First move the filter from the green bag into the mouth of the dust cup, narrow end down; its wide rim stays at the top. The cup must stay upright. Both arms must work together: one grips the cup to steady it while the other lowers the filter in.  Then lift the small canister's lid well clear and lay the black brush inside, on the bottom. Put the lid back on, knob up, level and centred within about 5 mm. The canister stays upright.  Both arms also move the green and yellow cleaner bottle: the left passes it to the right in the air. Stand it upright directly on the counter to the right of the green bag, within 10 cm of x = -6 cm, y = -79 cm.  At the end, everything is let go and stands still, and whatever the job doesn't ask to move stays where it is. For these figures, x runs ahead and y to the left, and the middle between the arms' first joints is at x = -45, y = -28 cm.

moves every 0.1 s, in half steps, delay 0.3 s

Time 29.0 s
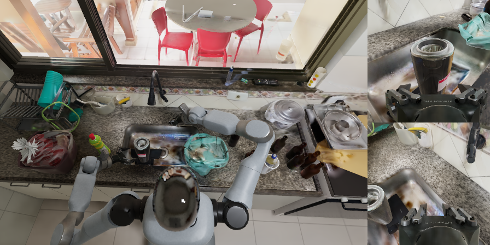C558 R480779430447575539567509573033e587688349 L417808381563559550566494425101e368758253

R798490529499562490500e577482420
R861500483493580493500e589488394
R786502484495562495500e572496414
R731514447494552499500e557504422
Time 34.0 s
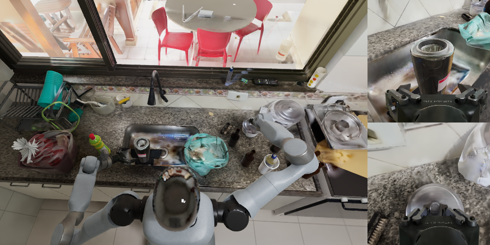C558 R621798435516585550595500469021e616685321 L417808381563559550566494425101e368758253

R448486521500496500490
R440494522500494498490
R440498520500494498490
R438504518500494500490
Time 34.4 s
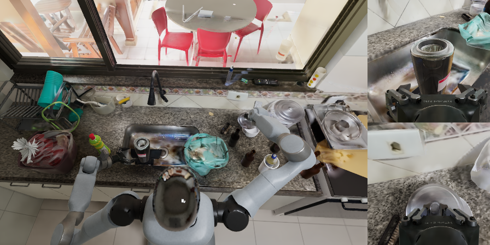C558 R611791440514585551596501472021e612681324 L417808381563559550566494425101e368758253

R434510518
R437510514500496500490e491516521
R435512512500494500490e494520519
R431514511500494502490
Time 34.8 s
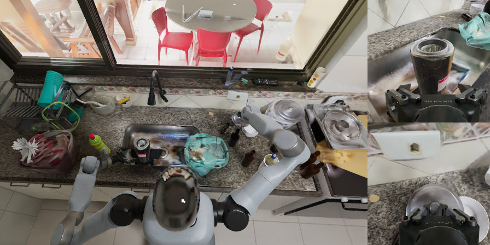C558 R600791444513585551597500475021e608680329 L417808381563559550566494425101e368758253

R439514510
R437514508500494500490
R433518509500494498490
R436516504498494500490e493526521
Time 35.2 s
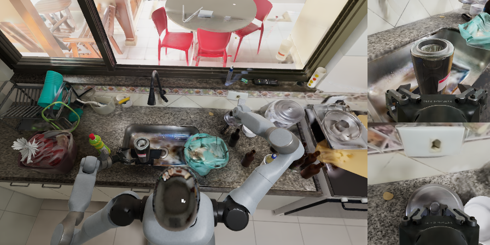C558 R587793447511585552597501478021e605683334 L417808381563559550566494425101e368758253

R436518504498494500490e498532518
R434520506500496502490
R442516505500494500490
R440516504
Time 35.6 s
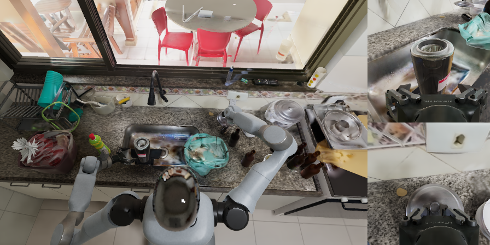C558 R575796448510585552598500481021e601685339 L417808381563559550566494425101e368758253

R436520504500496500490e485530524
R446518503e496534517
R448520503500496502490
R442522505500496500490
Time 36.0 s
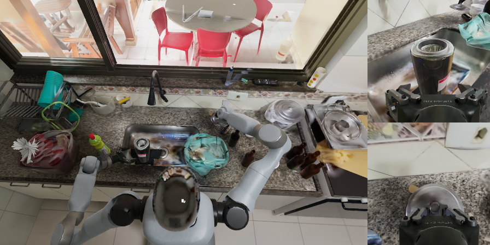C558 R564799449509585552599500484021e598689343 L417808381563559550566494425101e368758253

R456516502
R458518501500496500490e492530515
R456522504e490536515
R460522499
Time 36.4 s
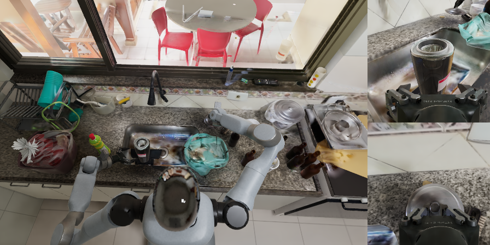C558 R552804449507585552599500487021e595694347 L417808381563559550566494425101e368758253

R472522504500498500490
R481524506
R480528503e495532511
R488516502e502528504
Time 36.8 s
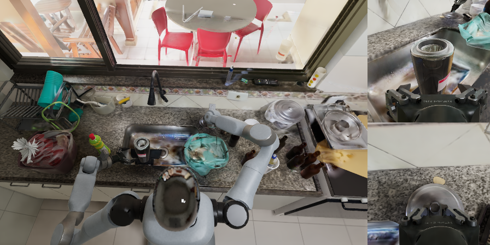C558 R545808449506585552599500489021e593700350 L417808381563559550566494425101e368758253

R494514501
R501514504
R501516504
R498514502
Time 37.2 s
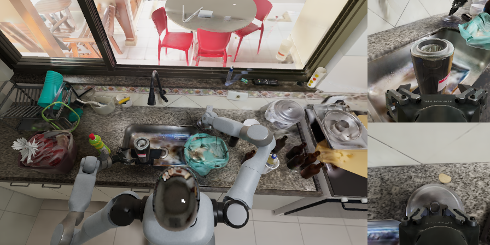C558 R541812449505585552599500489021e591704352 L417808381563559550566494425101e368758253

R498512502
R500506502
R501506504e506516499
R502508504e506516499
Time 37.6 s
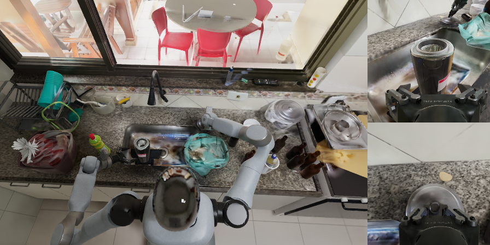C558 R541815449505585552599500489021e591706352 L417808381563559550566494425101e368758253

R502512502
R504504503
R504502501
hold
